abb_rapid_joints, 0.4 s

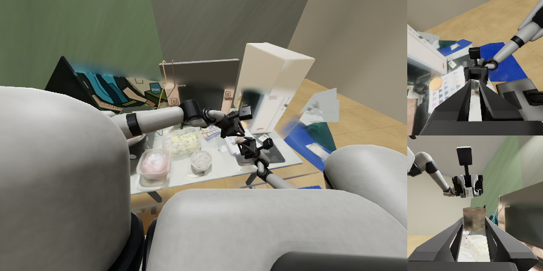R joints 6 36 -24 -87 75 -45 -95, 426 -117 206, 9 76 65, 98 -20 10, 41. L joints -49 45 -61 -125 25 22 -35, 408 -107 275, 1 -81 -58, -96 16 -23, 15. Torso joints 636. Base. Camera 62 58 620, 69 0 -72, 0 -100 0
T_ROB_R: MoveAbsJ [6.1,35.8,-23.8,-86.8,74.8,-45.0,-95.0], vmax, fine, tool0;
T_ROB_R: g_MoveTo 41.3;
T_ROB_L: MoveAbsJ [-49.4,44.9,-61.3,-125.1,25.4,22.0,-34.9], vmax, fine, tool0;
T_ROB_L: g_MoveTo 14.6;
Set_torso [635.5];
Set_base [0.0,0.0,0.0];

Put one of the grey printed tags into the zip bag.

T_ROB_R: g_MoveTo 36.1;
T_ROB_L: MoveAbsJ [-44.4,42.4,-60.6,-126.5,26.5,23.7,-27.8], vmax, fine, tool0;
T_ROB_L: g_MoveTo 12.9;
Set_base [-0.1,0.1,0.0];
